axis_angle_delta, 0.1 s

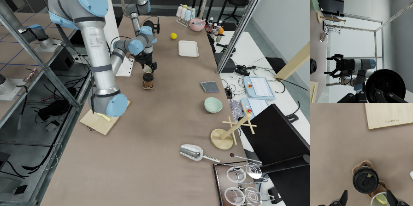R 316 -259 196, 0 -2 -100, -86 51 -1, 88. L 302 40 349, 7 -96 28, -2 28 96, 16. Camera 413 -1070 914, -3 57 -82, 100 6 1

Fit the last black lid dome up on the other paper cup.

right position: 0.0 0.0 0.0; gripper: 8.8
left position: -3.8 1.8 4.1; rotation: -0.89 -0.45 0.09 17.6; gripper: 0.0
